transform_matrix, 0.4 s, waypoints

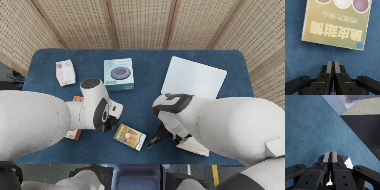R 209 -44 54, -50 52 -70, -44 54 72, 2. L 280 161 52, -29 -10 -95, -95 18 27, 1. Camera 145 -5 847, 38 2 -93, 8 -100 1
right matrix: -0.747 -0.442 -0.497 0.209 -0.663 0.542 0.516 -0.044 0.041 0.715 -0.697 0.054; gripper: 0.002
left matrix: -0.149 -0.946 -0.289 0.280 -0.978 0.183 -0.096 0.161 0.143 0.269 -0.952 0.052; gripper: 0.001

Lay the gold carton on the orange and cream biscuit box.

right matrix: -0.729 -0.458 -0.508 0.218 -0.682 0.543 0.490 -0.041 0.051 0.704 -0.708 0.027; gripper: 0.001
left matrix: -0.154 -0.943 -0.294 0.286 -0.975 0.194 -0.112 0.152 0.163 0.269 -0.949 0.028; gripper: 0.000
